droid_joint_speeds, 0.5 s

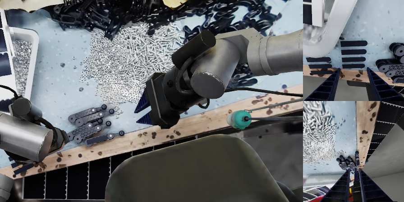R joints -66 -45 98 -92 -102 22 47, 270 -8 93, -9 53 -85, -99 5 13, 22. L joints -16 34 -33 -93 33 81 46, 258 226 17, 0 0 -100, 16 -99 0, 61. Camera 128 3 1240, 15 -4 -99, -27 -96 0

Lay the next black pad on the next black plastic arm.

[0.00, 0.00, 0.00, 0.01, 0.00, 0.00, 0.00, 0.79, 0.00, -0.01, 0.00, 0.04, 0.00, -0.03, 0.02, 0.41]
